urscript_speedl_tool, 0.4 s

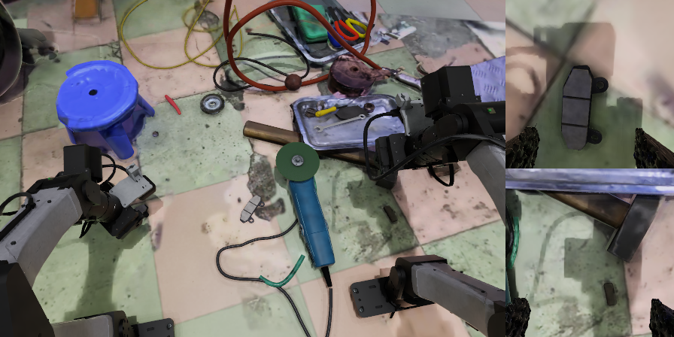R 287 581 328, -4 94 33, 99 0 13, 79. L -290 719 261, 8 97 22, 73 9 -68, 65. Camera 772, 0 88 47, 100 1 0

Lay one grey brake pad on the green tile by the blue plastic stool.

speedl(in_tool([-0.001, -0.001, 0.002, -0.01, 0.00, 0.00]), a=5) # right
rq_move(39) # right
speedl(in_tool([0.001, -0.002, -0.002, -0.01, 0.00, 0.01]), a=5) # left
rq_move(81) # left
